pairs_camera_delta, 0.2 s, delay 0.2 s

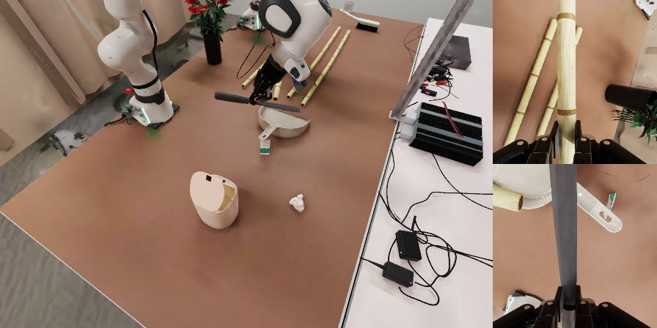R 24 -226 855, -47 49 73, 11 86 -51, 17. L 216 -675 1162, -62 41 67, -78 -43 -46, 21. Camera 770, -3 -61 -79

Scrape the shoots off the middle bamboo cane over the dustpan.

R: position x=+45 y=-49 z=-17 rotation rx=+0.5 ry=-1.0 rz=-0.8 grip=-17 | L: position x=-6 y=-5 z=+6 rotation rx=-2.8 ry=+12.6 rz=-9.1 grip=-20
